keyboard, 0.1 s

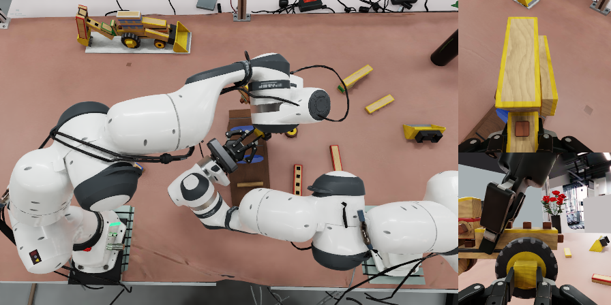R 71 889 359, 79 -1 62, 61 13 -78, 28. L 86 854 444, -30 85 44, 80 -3 60, 32. Camera 1057, -2 95 31, 100 3 0

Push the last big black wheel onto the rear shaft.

R> a1 f1 x28 L> x32
